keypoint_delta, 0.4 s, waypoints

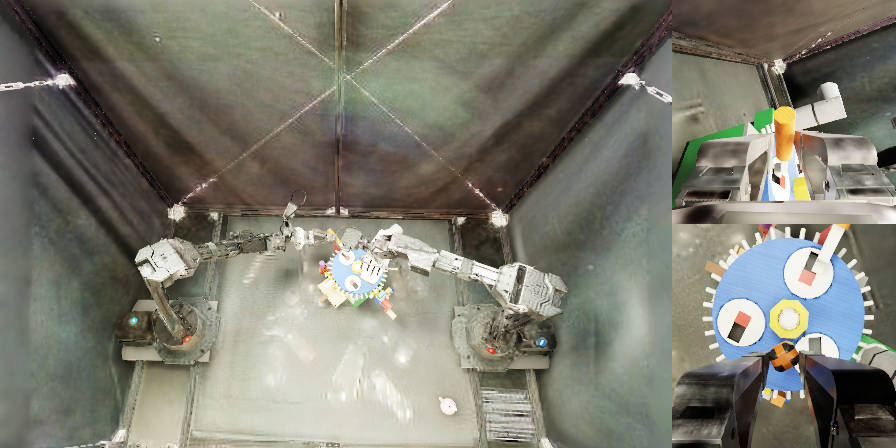R 98 1052 386, -24 96 11, 40 0 91, 21. L -9 1083 492, 96 19 22, 26 -91 -33, 14. Camera 1250, 1 90 44, 100 -1 0

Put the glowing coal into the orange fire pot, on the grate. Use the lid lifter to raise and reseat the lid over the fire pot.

R500500500508500520491500481 L499494501496518504503492495
